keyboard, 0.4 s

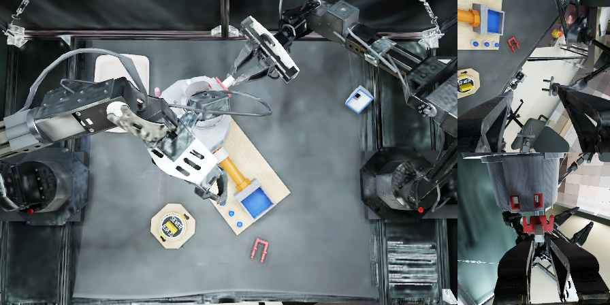R 22 583 210, -76 -1 -64, 64 -2 -76, 11. L -23 516 -12, 48 73 -49, 62 -68 -39, 57. Camera 846, 2 99 10, 100 -2 0

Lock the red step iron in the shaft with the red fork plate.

R> a1 f11 w1 e1 x11 L> d10 f9 s4 i4 e7 l2
